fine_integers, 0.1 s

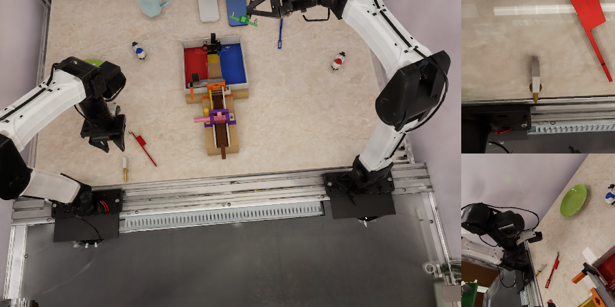R 378 -101 314, -1 97 -25, 57 -20 -80, 13. L 132 288 109, -40 0 -92, 2 -100 0, 40. Camera -143 -11 912, 28 -2 -96, -8 -100 0
37754,-10091,31370,-17579,-5552,-4170,1252,13202,28797,10884,30732,270,-6465,3967

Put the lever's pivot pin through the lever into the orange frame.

37757,-10089,31361,-17583,-5547,-4161,8,14162,28516,8369,30711,-36,-6036,4048
